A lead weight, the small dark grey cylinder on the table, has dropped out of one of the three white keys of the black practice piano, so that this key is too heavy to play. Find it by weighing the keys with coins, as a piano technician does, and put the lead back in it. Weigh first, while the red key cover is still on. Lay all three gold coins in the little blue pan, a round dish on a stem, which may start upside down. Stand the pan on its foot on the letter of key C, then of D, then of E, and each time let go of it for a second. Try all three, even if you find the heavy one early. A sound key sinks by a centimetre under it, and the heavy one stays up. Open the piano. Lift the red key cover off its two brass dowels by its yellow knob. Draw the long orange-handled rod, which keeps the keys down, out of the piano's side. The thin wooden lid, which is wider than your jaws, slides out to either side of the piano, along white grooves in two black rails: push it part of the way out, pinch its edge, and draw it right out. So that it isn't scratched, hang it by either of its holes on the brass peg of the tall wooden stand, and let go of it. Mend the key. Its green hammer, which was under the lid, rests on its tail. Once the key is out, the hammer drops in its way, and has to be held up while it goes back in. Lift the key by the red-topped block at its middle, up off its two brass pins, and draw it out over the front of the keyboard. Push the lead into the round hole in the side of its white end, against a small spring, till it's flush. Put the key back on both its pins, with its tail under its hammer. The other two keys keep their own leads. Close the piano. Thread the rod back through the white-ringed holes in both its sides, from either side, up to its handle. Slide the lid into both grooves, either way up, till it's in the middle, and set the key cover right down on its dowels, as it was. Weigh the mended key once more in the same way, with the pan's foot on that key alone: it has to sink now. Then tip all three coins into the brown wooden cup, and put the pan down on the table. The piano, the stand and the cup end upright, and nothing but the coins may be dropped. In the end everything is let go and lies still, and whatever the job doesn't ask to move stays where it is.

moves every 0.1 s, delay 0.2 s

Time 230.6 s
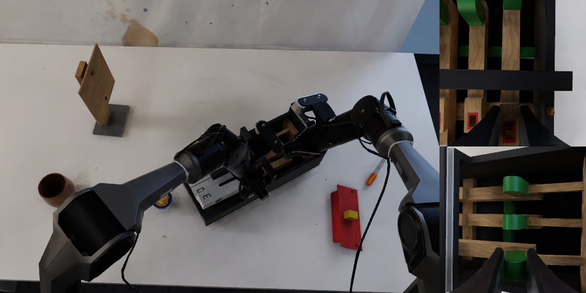C563 R538693348451586514581539545018 L516699335530594516548499413016

L501497500
L501496500
L501495500
L501495500
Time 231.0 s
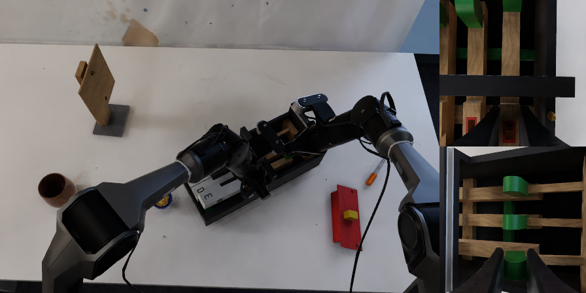C563 R538693348451586514581539545018 L517700335530594516548499413016

L501495500
L501495500
L501495500
L501496500
L500497500
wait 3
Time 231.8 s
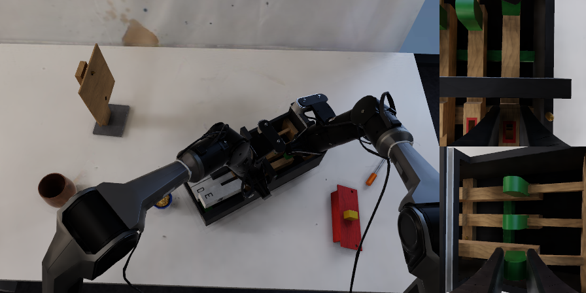C563 R538693348451586514581539545018 L517699335530594516548499412016

L499501500502500498490
L499503500503500496490
L499505501504500495490
L500503502504500494490
L501501502504500493490
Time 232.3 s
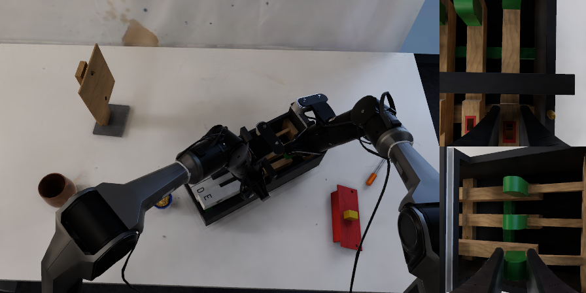C563 R538693348451586514581539545018 L516701335530594516548500412016

L500501502504499493490
L499502502504499494490
L499504502503499494490
L499503501502499496490
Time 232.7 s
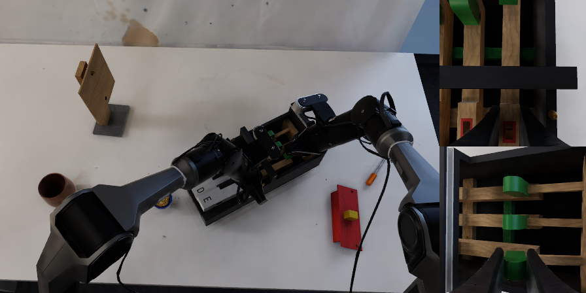C563 R538693348451586514581539545018 L516703335535592519548501412016

L499503501502499496490
L499504502501499497490
L499503502501499497490
L499503502
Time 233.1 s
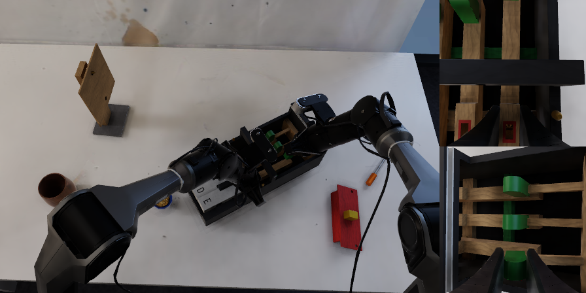C563 R538693348451586514581539545018 L516705335538590521548501412016

L499504502
L499503501
L499503501
L499502501
